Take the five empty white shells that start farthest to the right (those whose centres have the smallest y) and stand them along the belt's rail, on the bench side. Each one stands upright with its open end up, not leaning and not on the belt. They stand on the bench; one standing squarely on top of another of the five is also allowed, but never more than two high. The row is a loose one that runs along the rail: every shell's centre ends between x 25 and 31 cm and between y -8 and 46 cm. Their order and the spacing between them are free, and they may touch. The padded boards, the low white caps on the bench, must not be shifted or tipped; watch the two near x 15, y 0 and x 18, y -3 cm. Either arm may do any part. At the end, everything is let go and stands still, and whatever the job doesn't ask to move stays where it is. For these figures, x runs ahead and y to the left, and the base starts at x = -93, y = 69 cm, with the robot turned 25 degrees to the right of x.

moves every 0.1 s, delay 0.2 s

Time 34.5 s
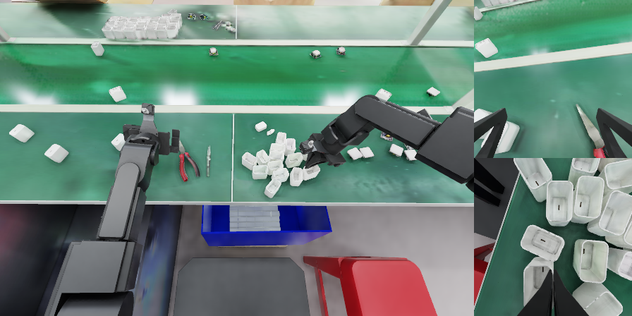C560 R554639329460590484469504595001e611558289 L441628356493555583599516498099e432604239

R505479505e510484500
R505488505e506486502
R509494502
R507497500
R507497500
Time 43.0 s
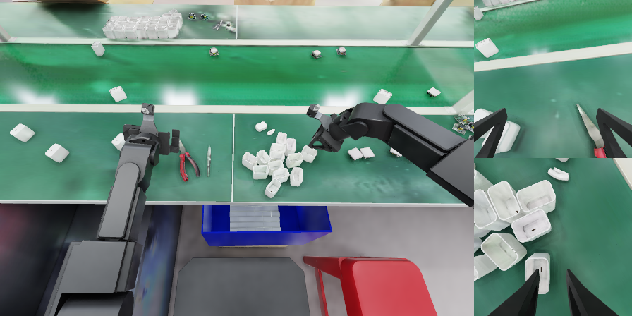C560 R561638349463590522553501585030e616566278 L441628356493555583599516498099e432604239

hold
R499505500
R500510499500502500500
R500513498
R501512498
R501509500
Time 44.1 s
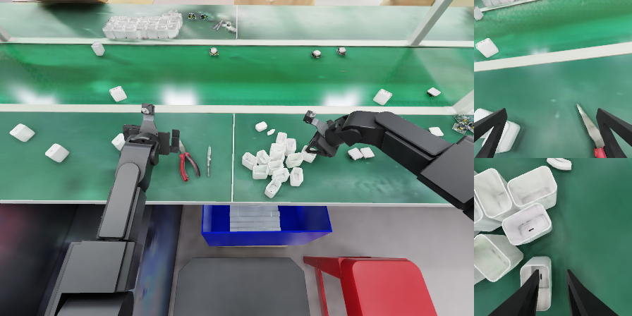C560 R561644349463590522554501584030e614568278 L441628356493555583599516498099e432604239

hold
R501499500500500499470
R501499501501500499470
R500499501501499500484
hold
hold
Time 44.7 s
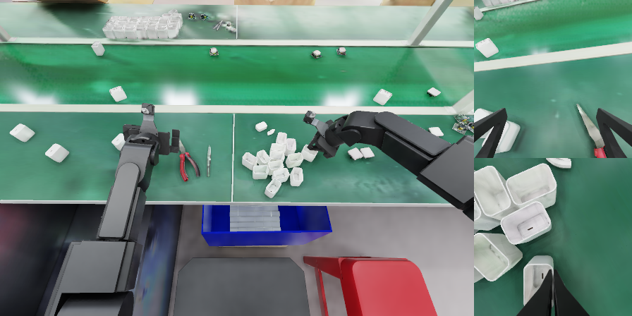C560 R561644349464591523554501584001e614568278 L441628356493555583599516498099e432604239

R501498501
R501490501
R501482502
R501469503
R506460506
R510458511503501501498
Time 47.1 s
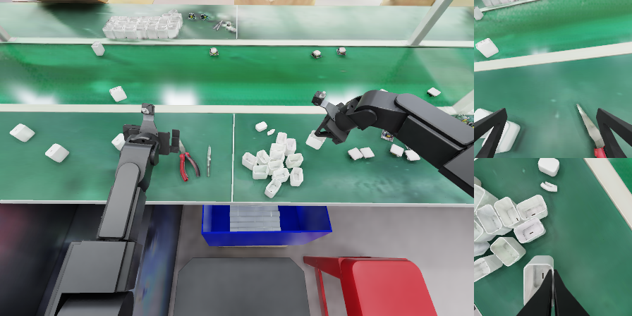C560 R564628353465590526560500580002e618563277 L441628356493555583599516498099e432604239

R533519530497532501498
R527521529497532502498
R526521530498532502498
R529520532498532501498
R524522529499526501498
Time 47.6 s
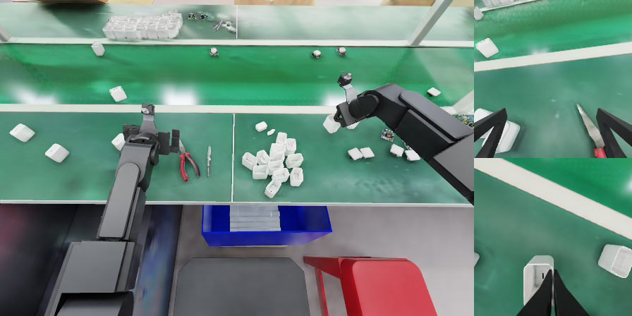C560 R586633371488590541596499529002e613566280 L441628356493555583599516498099e432604239

R519526524499521501498
R511531509497512500498
R504530501496504499498
R500520497497500499498
R497511497497500499498
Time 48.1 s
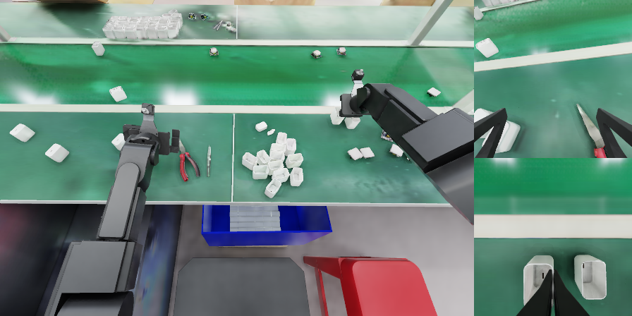C560 R595640382499589545600501499002e604567289 L441628356493555583599516498099e432604239

R494506498
R493505499
R492505499
R493505498
R493504499
R495503499
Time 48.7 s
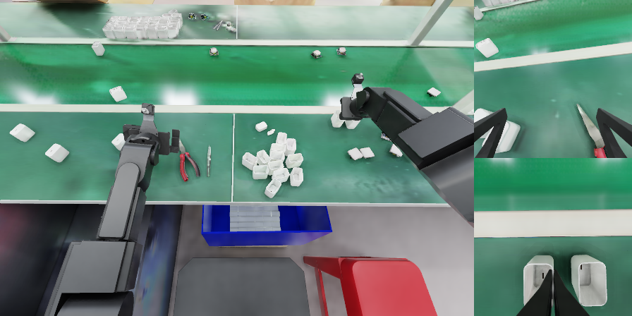C560 R596643382500590543600501498002e602567290 L441628356493555583599516498099e432604239

R498502498
hold
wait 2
R500500499500500500514
R500500500500500500512
R500499500500500500509
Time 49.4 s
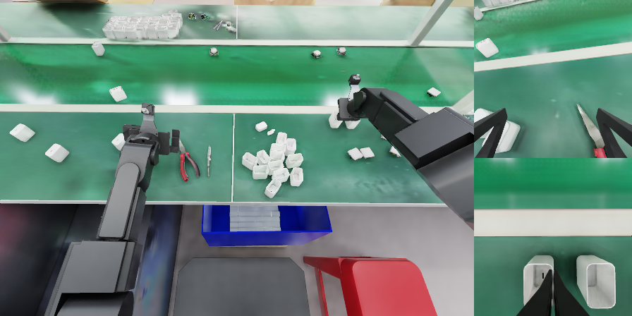C560 R595644381500590543600501499002e601568290 L441628356493555583599516498099e432604239

hold
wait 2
R500488501
R500477501
R494461495
R497453485
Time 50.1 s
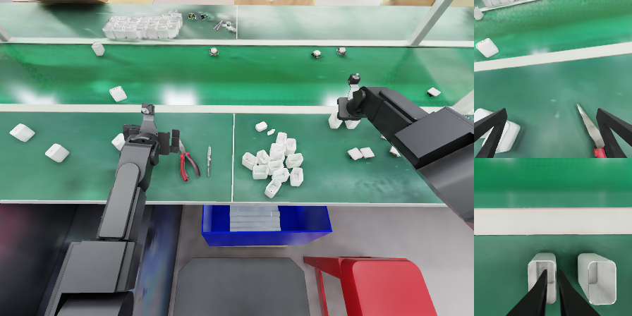C560 R593642381500591541600501499012e602568289 L441628356493555583599516498099e432604239

R483467468503501500500
R468482457504501501500
R455495448502498502518
R458495447502499502518
R464490451503500501511e501521465
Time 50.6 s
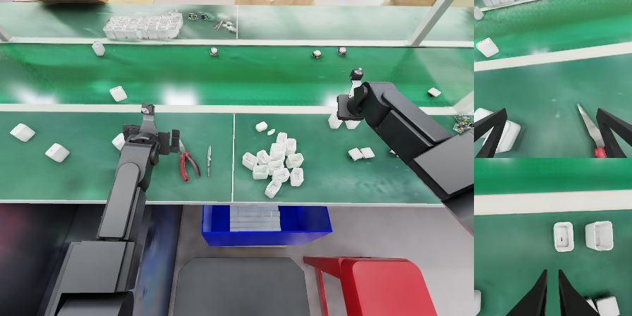C560 R581631364502592540600500495019e610574275 L441628356493555583599516498099e432604239

R465492449e498521467
R461496448501500502500
R456495449501500502500
R451496450501499503500
R452499449500498503500
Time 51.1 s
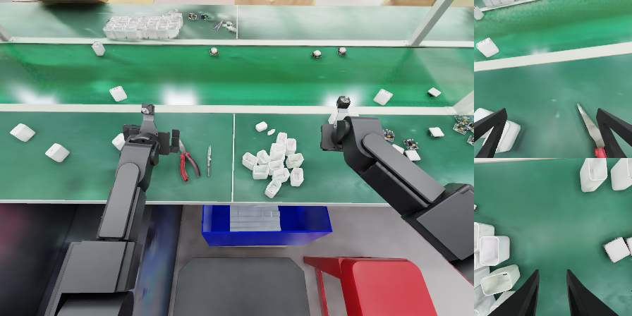C560 R568629341506591542599498490030e609584261 L441628356493555583599516498099e432604239

R465512463499498503500
R476523478
R491526490
R499527494497501500500
R502518497498502499500
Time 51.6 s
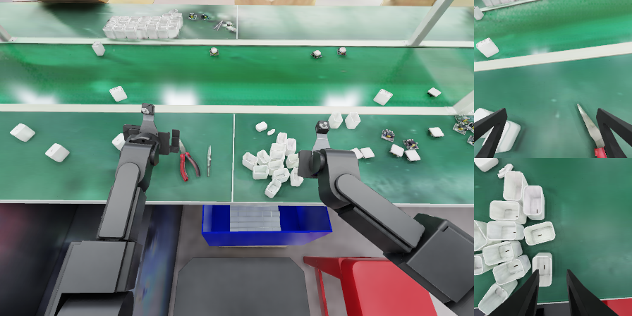C560 R552633325503590544600501492030e603591253 L441628356493555583599516498099e432604239

R502510497497502500500
R501505498
R502503499
R502503498
R502503499
R501503499
R501502499
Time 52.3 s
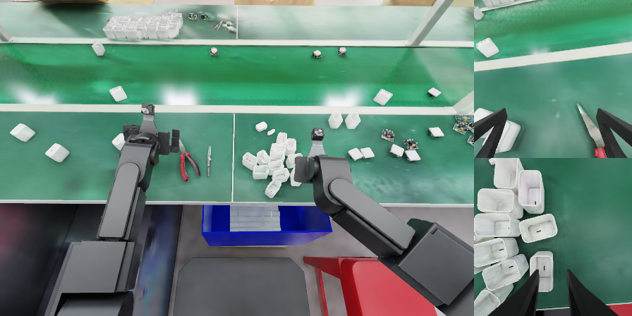C560 R551638324504590543600500491030e601593252 L441628356493555583599516498099e432604239

hold
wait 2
R501505500
R501510501
R502513501
R502512501
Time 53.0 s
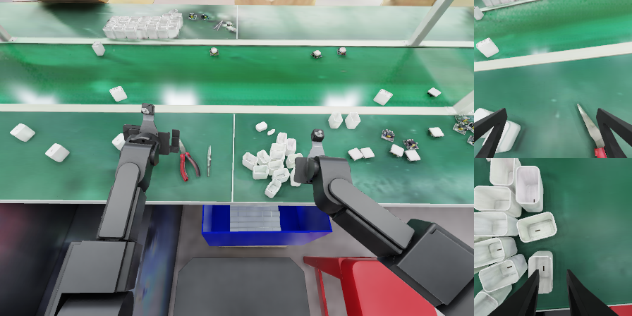C560 R551639324503591542600501491030e601593251 L441628356493555583599516498099e432604239

R502509501
R502507501
R501504500
hold
hold
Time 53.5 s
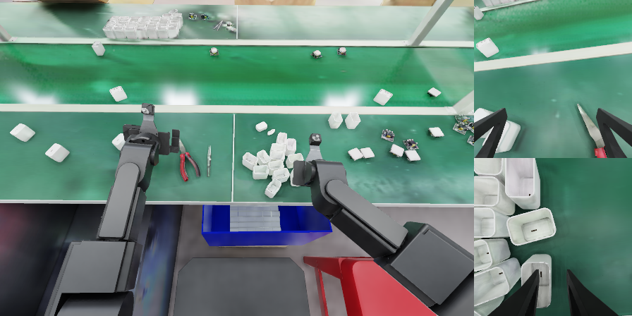C560 R552644325504591542600500490030e600594250 L441628356493555583599516498099e432604239

hold
hold
R500499501501500500470
R500499501500500500470
R500499500500500500484
hold
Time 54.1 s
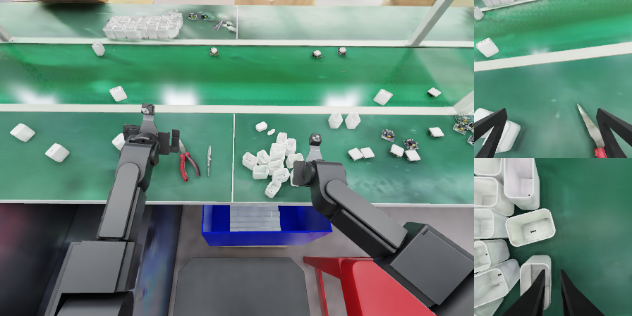C560 R552644325504591542600500490008e600594250 L441628356493555583599516498099e432604239

hold
hold
R501491500
R502482500
R503470502
R505460505503499499500
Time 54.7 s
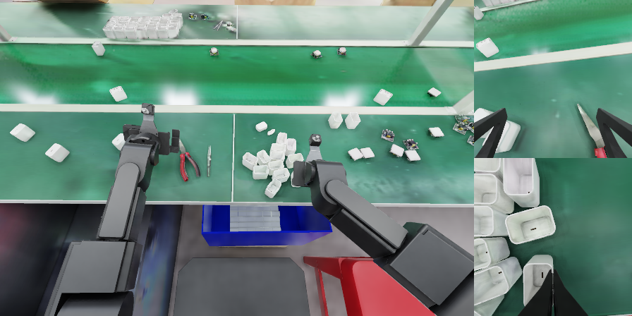C560 R551644323503592539599501489000e600593251 L441628356493555583599516498099e432604239

R508459508504499499500
R505464507505498499500
R504478504504498498500
R503488503503498498500
R504493502
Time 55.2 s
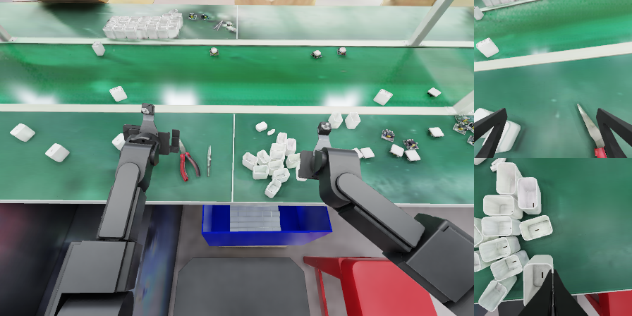C560 R552631324503591541599502489000e603591253 L441628356493555583599516498099e432604239

R504494502
R504493503
R504493503
R503495502
R501497501
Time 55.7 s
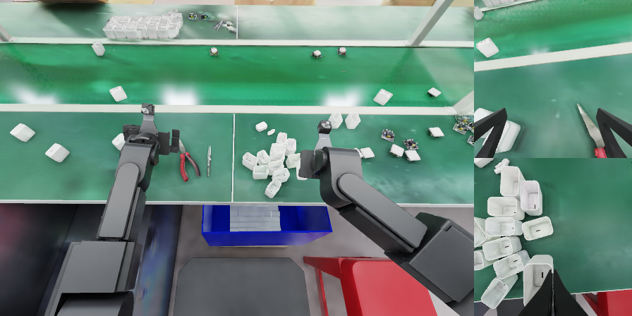C560 R553630324503591541599501489000e604591254 L441628356493555583599516498099e432604239

hold
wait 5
R506499512
R511499523500499500500
R522501541499500500500
R532502553499501500500
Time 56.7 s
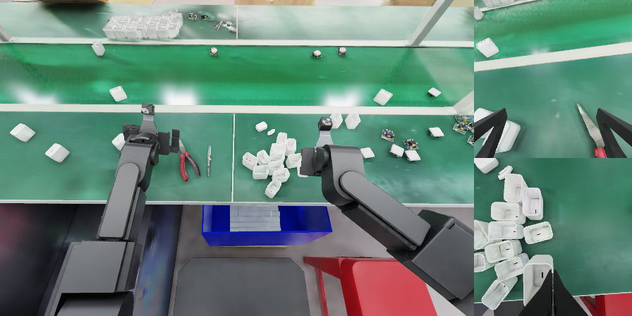C560 R553628328502590543600501494000e605588257 L441628356493555583599516498099e432604239

R539504561499502499500
R540506562498502499500
R540512560498502499500
R538516560498503499500
R533523554497503500500
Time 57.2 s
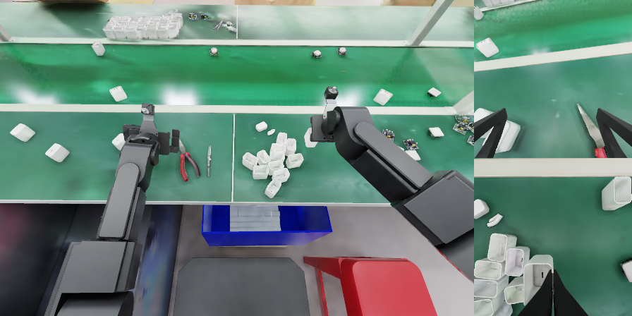C560 R564628354500590544600501499000e606582269 L441628356493555583599516498099e432604239

R526526551496502502500
R517532537496502502500
R515537526496503501500
R505537508495502502500
R499534497494503502500
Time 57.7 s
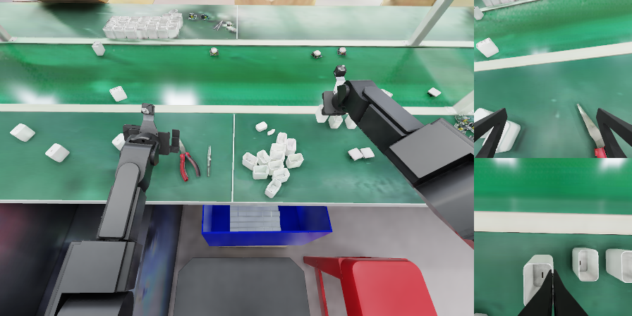C560 R580634381501588547600499501000e601573286 L441628356493555583599516498099e432604239

R494520496497501502500
R491510498498501502500
R488504499
R487504499499500503500
R487504500499500503500
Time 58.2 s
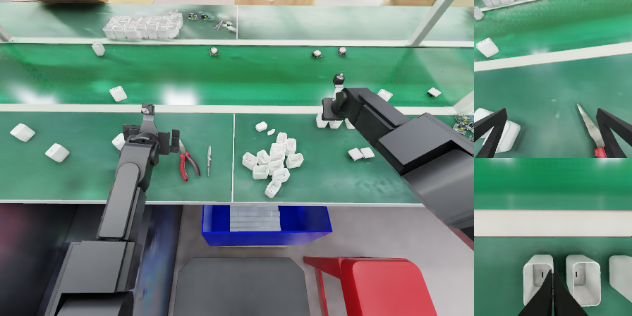C560 R583643382502590543600498499000e596572290 L441628356493555583599516498099e432604239

R487504499499500503500
R491503500
R496502499
hold
hold
hold
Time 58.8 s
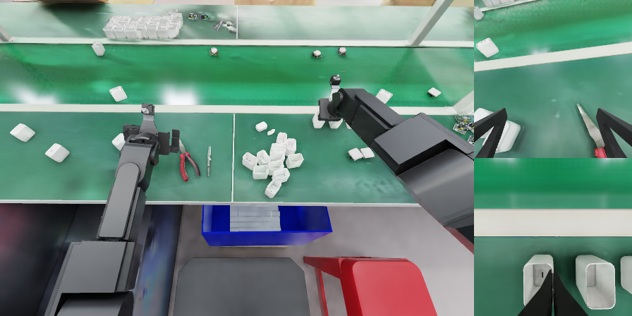C560 R580644382500590543600500499000e595572290 L441628356493555583599516498099e432604239

R500500500500500500514
R500500500500500500513
R499500500500500500509
R499500500
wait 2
R501489499
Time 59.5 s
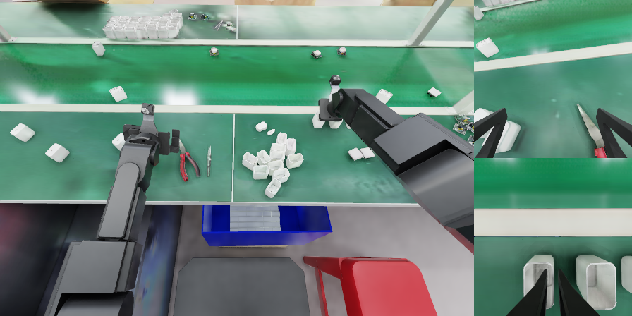C560 R580644382500590543600500499012e595572290 L441628356493555583599516498099e432604239

R501479499
R495460499
R498451493502501500500
R485463477503501499519
R469479464504501499519
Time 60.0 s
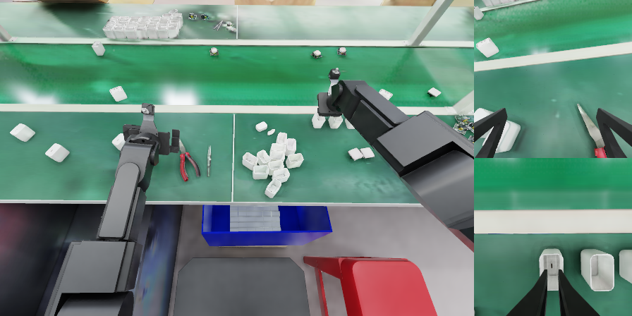C560 R577636380500592540600501497012e597573288 L441628356493555583599516498099e432604239

R455494453502499500511
R454496452502499500500
R455493458503499500500e490524476
R451495459502498501500e485523479
R460509470501498503500
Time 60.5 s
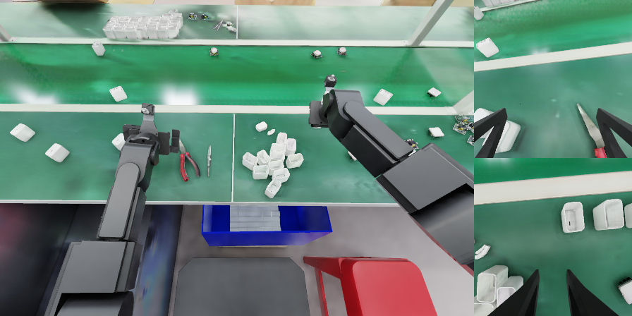C560 R562629360506591541599498490030e599582276 L441628356493555583599516498099e432604239

R475519484502498501500
R493523493
R499524495
R502515497
R502507496
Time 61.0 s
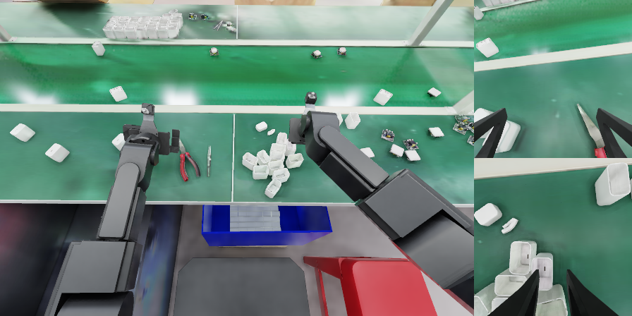C560 R551635353503590544600501490030e593589271 L441628356493555583599516498099e432604239

R500502497
R499502497
R499502497
R499502497
R499502497
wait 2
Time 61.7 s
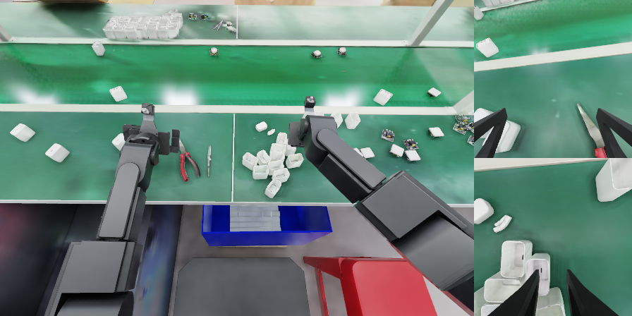C560 R551638352504590543599500490030e592590270 L441628356493555583599516498099e432604239

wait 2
R499505499500502500500
R498510498500504500500
R498514498499503500500
R501514499
R505511501
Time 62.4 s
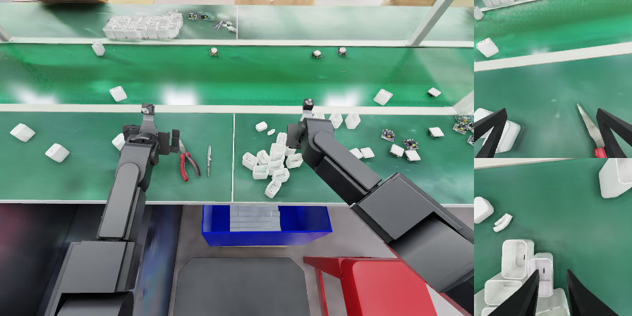C560 R549641351504590543599501488030e591591270 L441628356493555583599516498099e432604239

R504509500
R503505500
R503502500
R503500501
R503500501
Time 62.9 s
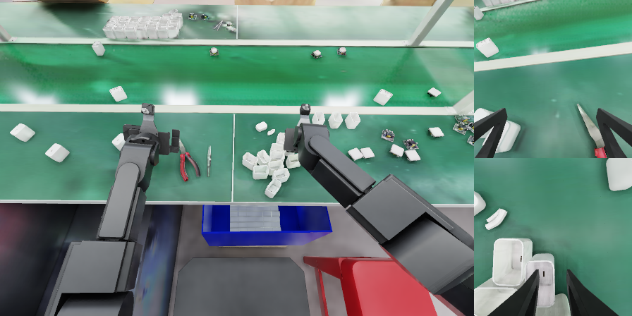C560 R550644351505590543599500488030e589592270 L441628356493555583599516498099e432604239

R503500501
hold
hold
hold
hold
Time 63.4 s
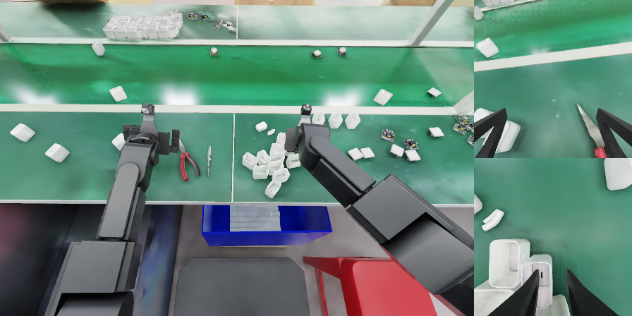C560 R550645352505590542599500487030e589592269 L441628356493555583599516498099e432604239

R500499500500500500470
R500499500500500500470
R500499500500500500484
hold
hold
hold
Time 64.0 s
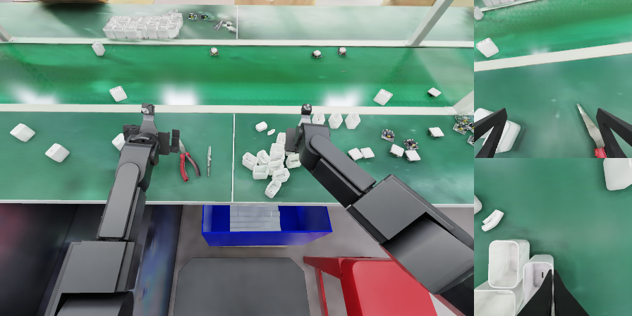C560 R551645352505590542599500487001e589592269 L441628356493555583599516498099e432604239

hold
R501491500
R502482500
R503469503
R506460505
R511459508504500498498
R509463508504499498498
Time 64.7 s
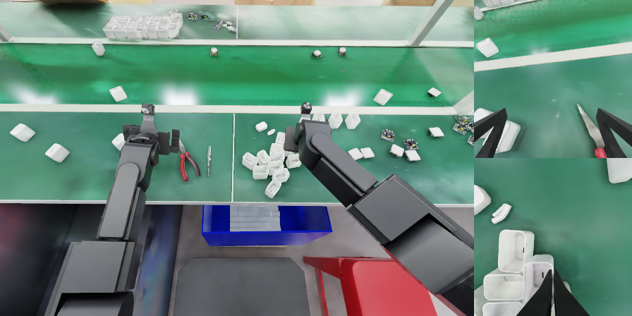C560 R549640349503592538599502486002e590591270 L441628356493555583599516498099e432604239

R506477505503499498498
R506487505503499498498
R507493503502499498498
R507494503502499497498
R507494503502500497498
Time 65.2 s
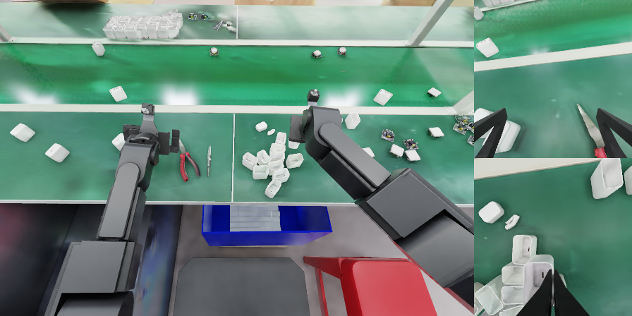C560 R550631350503592540599503486002e593589271 L441628356493555583599516498099e432604239

R507494503502500498498
R505494504
R503496502
R501497501
hold
hold
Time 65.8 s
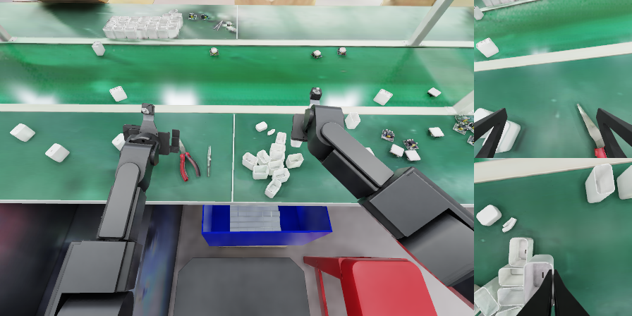C560 R552629351505591541599501486002e594588272 L441628356493555583599516498099e432604239

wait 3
R505500512500498499498
R509500523500497499498
R520504539499498500498
R527509548498497500498
R534518551498499499498
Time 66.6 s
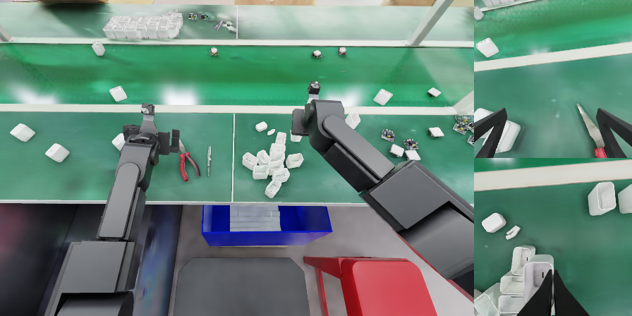C560 R552628359501590544600501494002e594584277 L441628356493555583599516498099e432604239

R532525549497500500498
R523537531495501500498
R510541518496501501499
R497537504496501503499
R496531496495502502498
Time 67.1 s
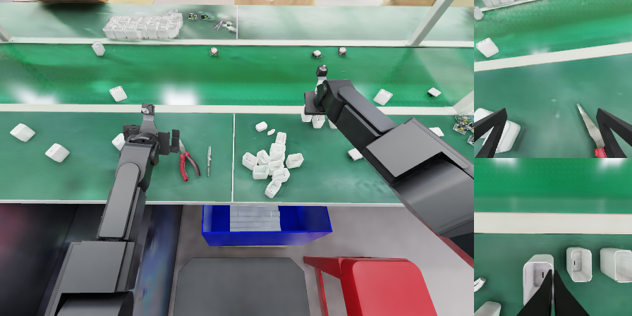C560 R566635381502589546600498500002e593576288 L441628356493555583599516498099e432604239

R494516497497501502498
R492506499498501502499
R488502500
R488502500
R487503499499500503499
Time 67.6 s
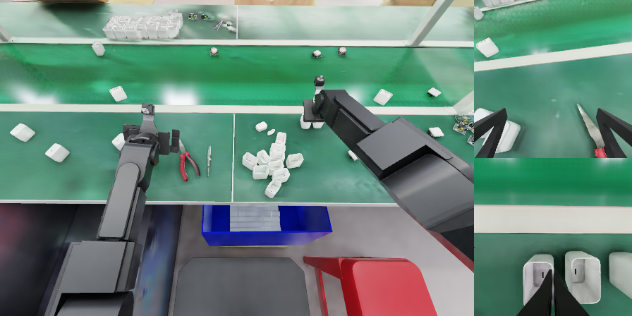C560 R568644381503590543600498499002e589576291 L441628356493555583599516498099e432604239

R488503499499500503499
R491502500
R497501500
hold
hold
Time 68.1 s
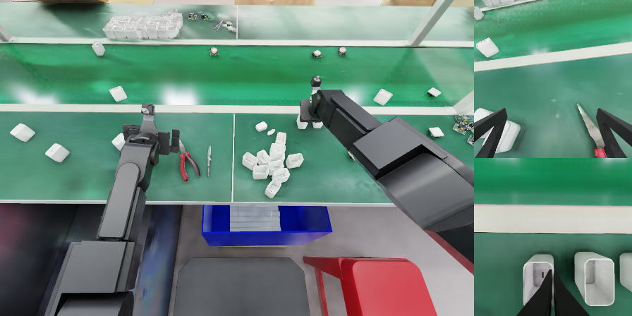C560 R565645381501591542600500500002e588576291 L441628356493555583599516498099e432604239

hold
R500500500500500500514
R499500500500500500511
R499500499500500500509
hold
hold
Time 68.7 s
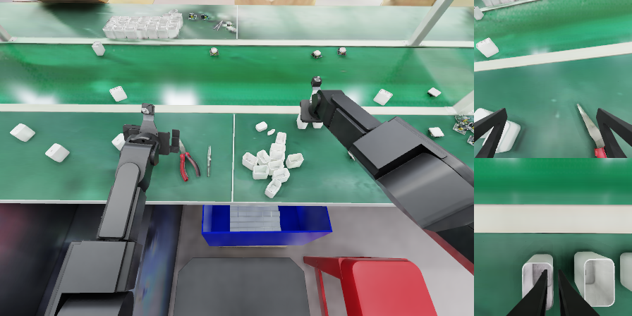C560 R565645381500591542600500499011e588576291 L441628356493555583599516498099e432604239

hold
R500488500
R499476500
R499464502502491500500
R506462499502483499500
R512470489502476498500
R505479480502471498500
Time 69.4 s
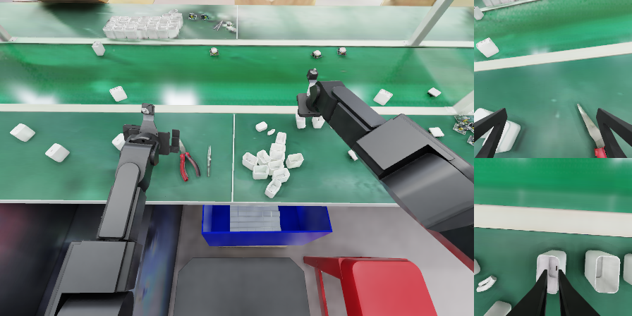C560 R560635380493591540599503512012e592575290 L441628356493555583599516498099e432604239

R498488473502469498519
R495498468501468498519
R497505464500469497510
R499505465499470497500
R498503466499469497500
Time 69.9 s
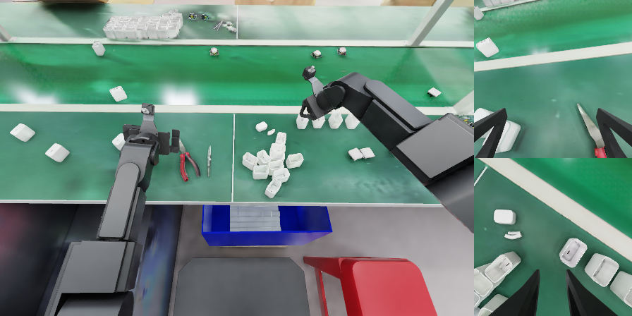C560 R555628368470590533577502564029e605569286 L441628356493555583599516498099e432604239

R498502469500469497500
R500498474501469497500e507487504
R502500474501470496500e505488505
R501504473500471497500
R501505472500470496500
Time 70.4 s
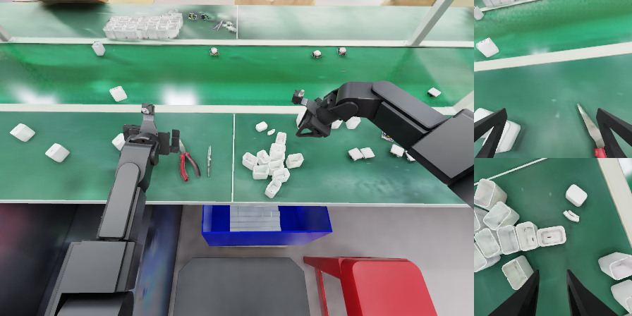C560 R548629352457589513531502595029e609564286 L441628356493555583599516498099e432604239

R502514480500476497500
R500524486500480498500
R498527492499490498500
R496522497499498498500
R502514499
